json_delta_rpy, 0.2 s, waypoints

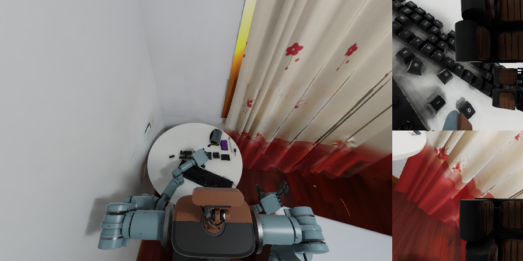R 276 -411 142, 78 1 -62, -4 100 -2, 145, tips -79 -43 124, -125 -204 92, -101 -217 86, -14 -82 62, 6 -92 53. L 516 10 44, 26 19 -95, 83 -54 12, 42, tips -73 76 106, -77 127 113, -55 141 112, -12 82 61, 8 92 54. Camera -103 67 1176, 64 1 -77, 3 -100 1

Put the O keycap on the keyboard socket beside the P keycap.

{"right": {"grip": 0.99, "thumb": {"thumb_x": 0.0, "thumb_y": -0.1, "thumb_z": 0.0}, "index": {"index_x": -0.2, "index_y": -0.2, "index_z": -0.3}, "middle": {"middle_x": -0.1, "middle_y": -0.2, "middle_z": -0.2}}, "left": {"position": {"x": -0.8, "y": -0.3, "z": -6.3}, "rotation": {"roll": -0.4, "pitch": 0.4, "yaw": 0.1}, "grip": 0.30, "thumb": {"thumb_x": 0.4, "thumb_y": 0.6, "thumb_z": -0.6}, "index": {"index_x": 0.2, "index_y": -0.4, "index_z": -0.1}, "middle": {"middle_x": 0.1, "middle_y": -0.4, "middle_z": -0.1}, "ring": {"ring_x": 0.0, "ring_y": 0.0, "ring_z": -0.1}, "little": {"little_x": 0.0, "little_y": -0.1, "little_z": -0.2}}}
